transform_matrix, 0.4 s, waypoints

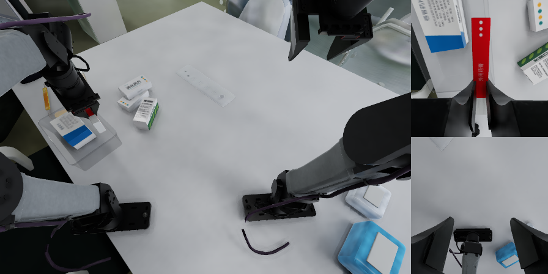R 271 -273 319, 46 -1 -89, -2 -100 0, 87. L 270 301 140, 32 28 -91, 59 -80 -4, 13. Camera -83 -2 552, 52 -6 -85, -7 -100 3
right matrix: 0.889 -0.016 0.457 0.271 -0.013 -1.000 -0.009 -0.273 0.457 0.002 -0.890 0.319; gripper: 0.087
left matrix: 0.741 0.592 0.316 0.270 0.523 -0.804 0.282 0.301 0.421 -0.044 -0.906 0.140; gripper: 0.013

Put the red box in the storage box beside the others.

right matrix: 0.889 -0.015 0.457 0.271 -0.013 -1.000 -0.009 -0.273 0.457 0.002 -0.890 0.319
left matrix: 0.712 0.606 0.355 0.271 0.536 -0.795 0.284 0.315 0.454 -0.012 -0.891 0.138; gripper: 0.006
